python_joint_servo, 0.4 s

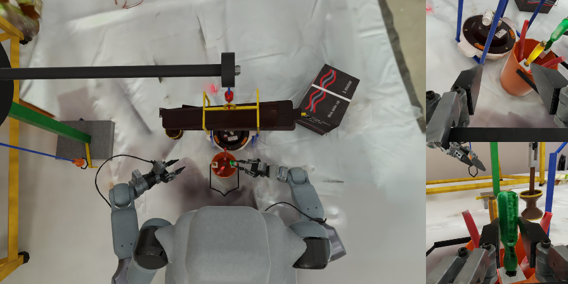R joints -72 66 11 68 24 38 -69, 288 -21 210, 22 98 0, 98 -22 0, 21. L joints 101 -66 -56 -108 -14 18 66, 279 231 267, 49 -71 -51, -67 -68 30, 49. Camera 127 -7 1591, 19 7 -98, 1 -100 -6
right.servo_j([-1.257, 1.160, 0.184, 1.193, 0.427, 0.659, -1.201])
right.gripper.move(0.021)
left.servo_j([1.770, -1.157, -0.973, -1.879, -0.237, 0.310, 1.152])
left.gripper.move(0.049)

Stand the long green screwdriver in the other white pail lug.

right.servo_j([-1.245, 1.168, 0.182, 1.157, 0.430, 0.681, -1.215])
right.gripper.move(0.043)
left.gripper.move(0.050)
